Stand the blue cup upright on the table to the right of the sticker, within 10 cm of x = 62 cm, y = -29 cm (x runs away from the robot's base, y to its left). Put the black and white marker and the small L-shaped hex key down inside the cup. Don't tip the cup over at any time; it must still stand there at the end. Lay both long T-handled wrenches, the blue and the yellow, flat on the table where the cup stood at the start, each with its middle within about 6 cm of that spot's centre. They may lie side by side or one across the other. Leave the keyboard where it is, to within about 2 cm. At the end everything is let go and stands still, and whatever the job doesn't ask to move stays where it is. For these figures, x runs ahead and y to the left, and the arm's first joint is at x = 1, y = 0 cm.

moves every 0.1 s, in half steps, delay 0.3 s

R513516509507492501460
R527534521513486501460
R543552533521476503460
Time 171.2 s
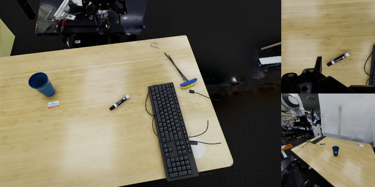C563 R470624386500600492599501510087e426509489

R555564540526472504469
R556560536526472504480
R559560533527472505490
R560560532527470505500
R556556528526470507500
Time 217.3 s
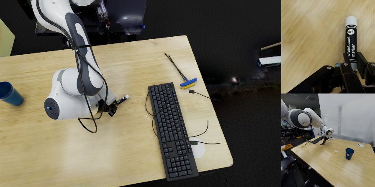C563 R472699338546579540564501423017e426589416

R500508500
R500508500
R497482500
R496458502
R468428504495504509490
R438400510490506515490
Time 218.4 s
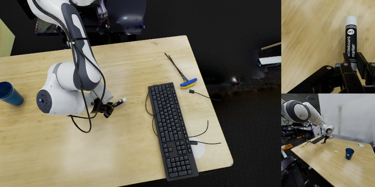C563 R465690332543586529560497420017e425576418

R393436558490504526490
R395436556490504526490
R394434554491506529490
R397434553491506529490
R399434552491506529490
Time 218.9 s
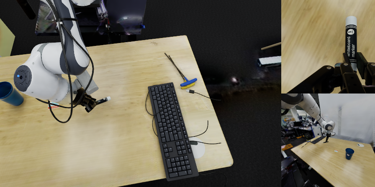C563 R447682333532593518555497417017e423558423

R401434552491506529490
R403436550492506527490
R403436550492506527490
R403436550490506526490
R404438552490506526490
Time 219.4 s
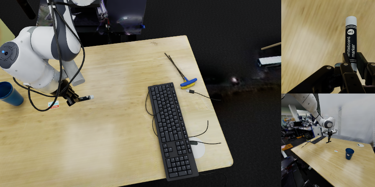C563 R429675334517598508551498414017e423546429

R404438552492508527490
R405438550492508527490
R410440548492508527490
R410440548493508526490
R408442550493508526490
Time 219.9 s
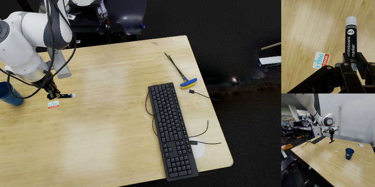C563 R411667335500600499546499411017e423538435

R411442550492506525490
R410444548492506525490
R411446550495508524490
R412450548495508524490
R412452548495508524490
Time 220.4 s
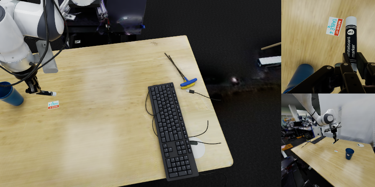C563 R394660335483598491541499409017e424533439

R411456547495508524490
R411460547496508523490
R409464546496508523490
R408468544496508523490
R409474543496508523490
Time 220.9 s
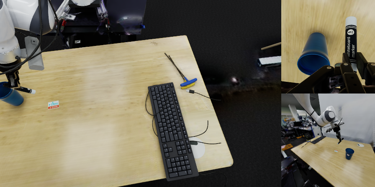C563 R376653337466593486536499407017e425531442

R413484541497508521490
R420494539498508520490
R431500536498506517490
R441502534501504514490
R453504533502504513490
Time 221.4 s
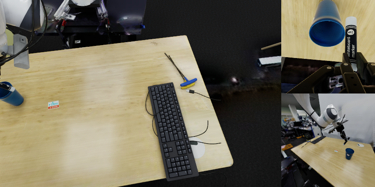C563 R360648339452586483531498405017e426531442

R459504531502504510490
R466502529503504508490
R469502529505502507490
R469502529503502505490
R469500526503502505490
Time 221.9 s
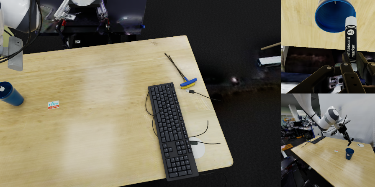C563 R351649340445582482528498404017e427533440

R469500526503502505490
R473500527505502507490
R479500527505502504490
R485500524505502504490
R487498523
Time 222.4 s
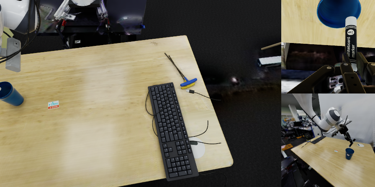C563 R348649340444581482528498404017e427534439

R487498523
R487496523
R490498523
R494500522
R501500517
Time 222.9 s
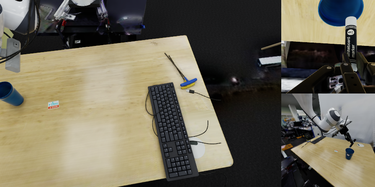C563 R347649341442580482528499404017e428535438

R505498512
R506496508
R506496505
R505494504
R503496503
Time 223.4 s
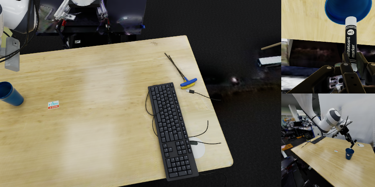C563 R346650343441579484527501404017e428535438

R502496501
R502500501
hold
hold
hold
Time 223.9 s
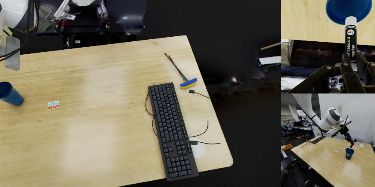C563 R346649343442580484527500404017e428534439

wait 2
R501522498
R501542498
R500566497
R495586493
R491596489
R488596487
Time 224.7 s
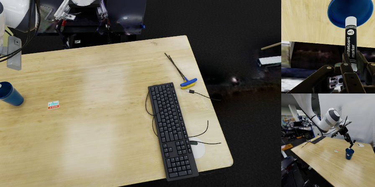C563 R348652345442580485527502404017e428535438

R485578484
R486566480
R486554477
R487548475
R486540477
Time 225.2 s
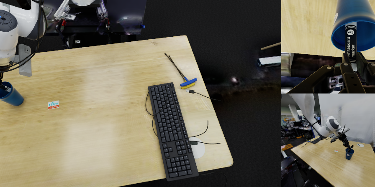C563 R348666347442580486527503404017e429542432

R487538478
R487536478
R487534478
R486534480
R487534481
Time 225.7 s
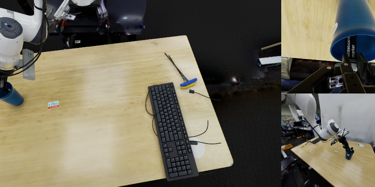C563 R348671346442580486527503404017e430546430

R487534481
R487528481
R487524481
R487520481496500499514
R487518481496500499511
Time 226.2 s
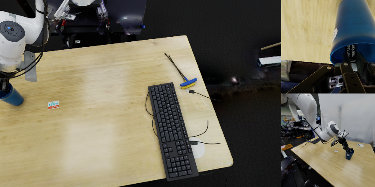C563 R348674346442580486527503404017e430548429

R487516481496500499511
R489516482
R489516485
R492512491
R495508493
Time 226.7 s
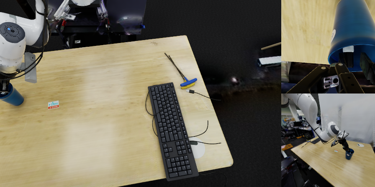C563 R348675345442580485527501404028e430549428

hold
hold
R502496501
R503496503
R502496504
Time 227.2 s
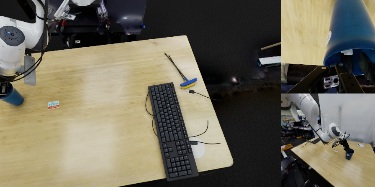C563 R346677343442580484527501404028e429552426

R502496504
R502496504
R502496504
R502496504
R502496504
R502496504
R502496504
R502496504
R502498504
R500498506
R502500504
hold
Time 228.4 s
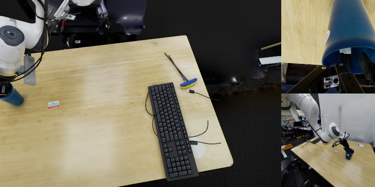C563 R347676343442580484528501404028e429552426

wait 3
R509478502
R516454503
R527430508
R535412515
R557424520501494498500
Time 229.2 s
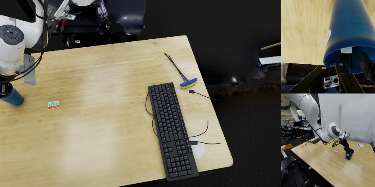C563 R348674343443580484528500404028e430548429

R577440525503488497500
R561464524503488497500
R567484527505486497516
R570494524505482497516
R577498522504478495514
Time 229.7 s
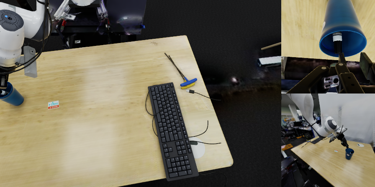C563 R358663344445581481532499405028e433540435

R588500518502476494500
R590502518502474494500
R592502517502474494500
R592502517501474493500
R592504514501474493500
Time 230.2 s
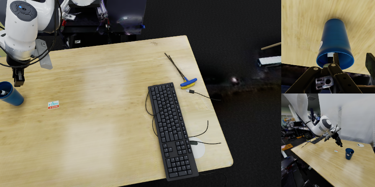C563 R373664348451584478543501410044e436535440

R592504514501474493500
R592504514502474494500
R592504514502474494500
R590504513502476494500
R590504513502476494500
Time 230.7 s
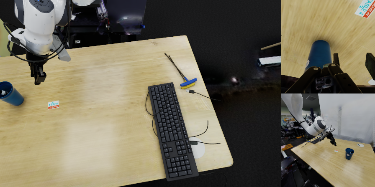C563 R391666351459587473557501418044e439531445

R590504513504476493500
R590504513504474493500
R590502513502474494500
R589504511504474495500
R589504511504476495500
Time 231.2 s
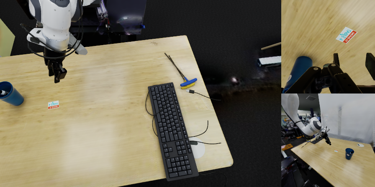C563 R412669355469590470570501429044e441529449

R589506511504476495500
R589506511504476495500
R586508511505476497500
R586508511505476497500
R583510512505478497500
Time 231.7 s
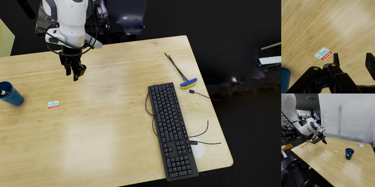C563 R428670357476592469580500440044e442527451

R580510512505478497500
R580510509508480497500
R580510506508480497500
R580510503507480498500
R578510502507480498500
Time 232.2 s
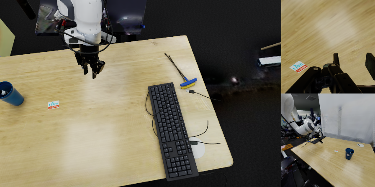C563 R447672361485594469589500454044e443527452

R581514502508480499500
R581516502508482499500
R582518500508482499500
R582520500508480499500
R582524498510480501500
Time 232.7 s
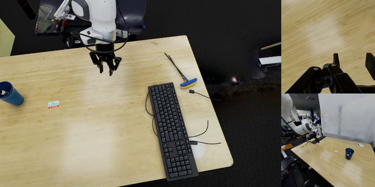C563 R467673365493596472596499471044e444527452

R582530498509480502500
R585534494509482502500
R586538496510482501500
R587540494510482501500
R589540493510482501500
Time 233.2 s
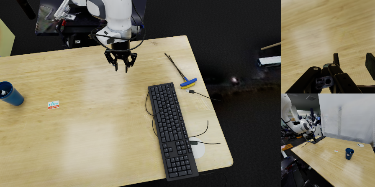C563 R483673368497597476599499485044e445529451

R587540491510482501500
R590540494510482501500
R590540494510482501500
R590540494510482501500
R592542495511482502500
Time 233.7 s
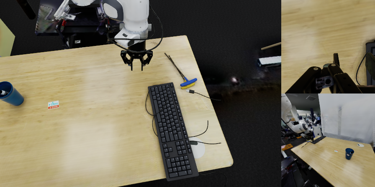C563 R502675372501598482600499502044e449533448

R593544494511482502500
R593544494511482502500
R594546492510482504500
R594548492510482504500
R596550494510482504500
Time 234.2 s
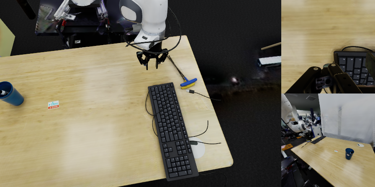C563 R518677375503599487599500516044e453538446

R596554497510482504500
R598558498510480504500
R598560498510482504500
R592564495510482504500
R583564493509486505500
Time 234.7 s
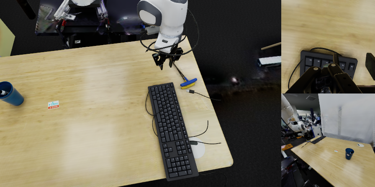C563 R537680378503600493594500533044e460547442

R570562490507488504500
R559560488507492504500
R546556487505496504500
R536552486505498504500
R529550488503498503500
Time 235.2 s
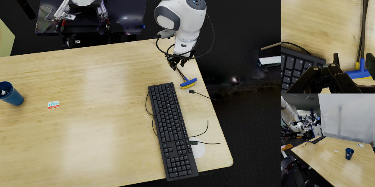C563 R549684379502600498590499544044e465556440

R525546490
R521546492503500503500
R518546492
R518544492502500504500
R515544492
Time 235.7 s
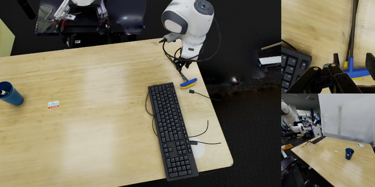C563 R555687379502600499588499548044e469563439

R509540492
R505538491
R501536490502506504500
R498534490502506504500
R498534490502506504500
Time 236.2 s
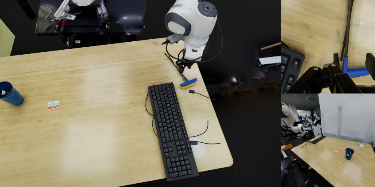C563 R558689380501600500586499550044e470566439

R498534493502506501500
R501532493
R501522493
R501510493
R501500496
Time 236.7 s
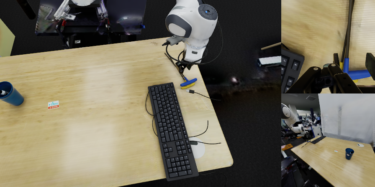C563 R557692379501600501587499549044e471569439

R500494497
R500494500
R497496500
R496496502
R496496502
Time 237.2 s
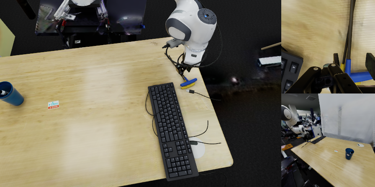C563 R558693378501600501588499548044e471571438

R496496502
R496496502
R496496502
R497496503
R497510503499500502482
R498520506500500503482
R498528506500502503485
R502528504500502500495
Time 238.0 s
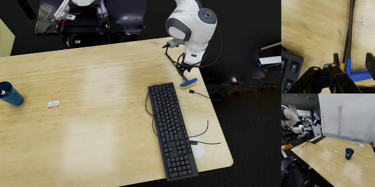C563 R558693378501600500588499548042e472571439

R503530503
R504532501
R506532500
R507534498
R510534498
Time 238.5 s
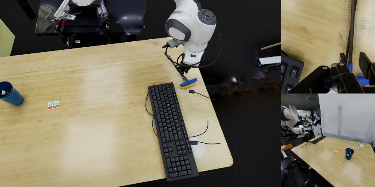C563 R557696379499600501588501547026e472572439

R511532496
R511526496
R511520494
R512516492
R512514492
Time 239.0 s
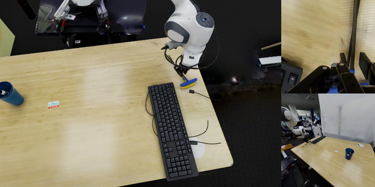C563 R556699380499600501588500547026e472574439

R512514492498500499474
R511514494498500499474
R508512494498500499476
R505508494500500500487
R501504496500500500495
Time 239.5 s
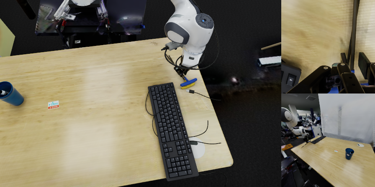C563 R557700380500600501588500547009e473575439

R498504499500500500495
R496504502502500501495
R496504502
R496504502
R496504502
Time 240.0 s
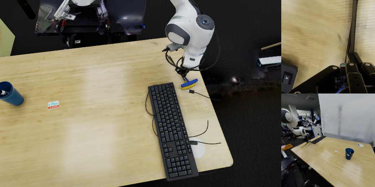C563 R558701379500600500588500547005e473577439

R495504503
R495504503
R495504503
R495502503
R495502503
R495502503
R495502503
R495502503
R495502503
R497502503
R497502503
R497502503
R497502503
R497502503
R496478502
R496452502
R463428494
R432404486
R411404480
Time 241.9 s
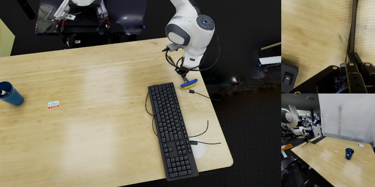C563 R558700379499600501589500546005e472575438

R400412481
R401428488498496496495
R405444493497496495495
R409452495497496495495
R410456493495496493495
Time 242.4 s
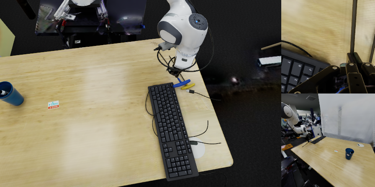C563 R543693374497600503589501545005e466566436

R410456490495496493495
R410454487494496495495
R411454486494496495495
R411452486494496495495
R411454483494496495495
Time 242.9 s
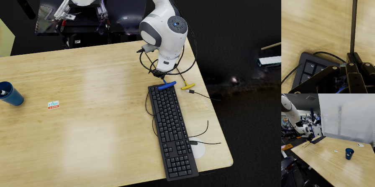C563 R524693371497600504589501546005e457558433

R411454483492496493495
R410456482492498493495
R410456482491498495495
R411456480493498496495
R411456480493496496495
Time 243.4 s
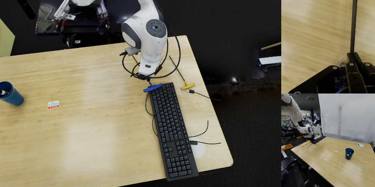C563 R507693367497600505589500546005e448552432

R411456477491496495495
R411458477491496495495
R411458477491498495495
R411458477493498496495
R412458479493498496495
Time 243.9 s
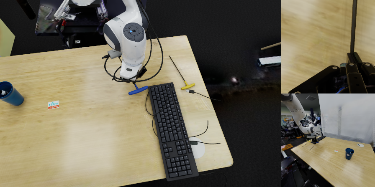C563 R489693363497600506589500546005e440549430

R413458477491498495495
R412458476491498495495
R412458476491498495495
R412458476490498496495
R413458474490498496495
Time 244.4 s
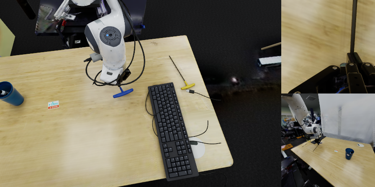C563 R470693360497600507589499547005e431547430

R415460476491498498495
R415460476493498496495
R413460474493498496495
R413460474493498496495
R413460474493498496495
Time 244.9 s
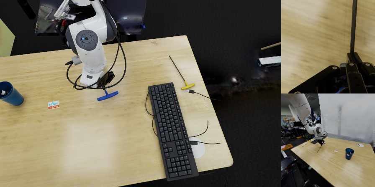C563 R452692356497600507588500547005e423545429

R415460473491498498495
R416460471491498498495
R414460470491498498495
R414460467491500498495
R414460464491500498495
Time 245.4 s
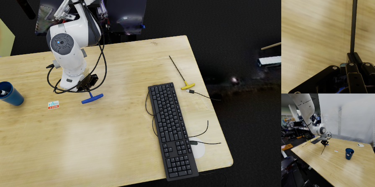C563 R432692352497600507588499548005e415545429

R414462462491500498495
R414464462494498498495
R415468460494498498495
R415472460494498498495
R414480459494498498495
